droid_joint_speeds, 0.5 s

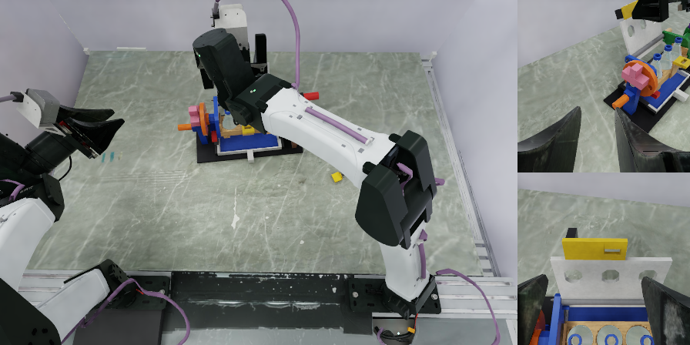R joints 47 124 109 -12 37 16, 477 64 220, 93 10 -35, 12 -99 2, 89. L joints 28 67 29 38 66 1, 330 304 232, 79 -61 -1, -61 -79 0, 32. Camera 1 -1 720, 39 1 -92, 1 -100 0

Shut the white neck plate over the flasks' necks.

[0.00, 0.00, 0.01, -0.01, 0.00, 0.00, 0.00, 0.00, 0.00, 0.00, 0.00, 0.00, 0.00, 0.65]
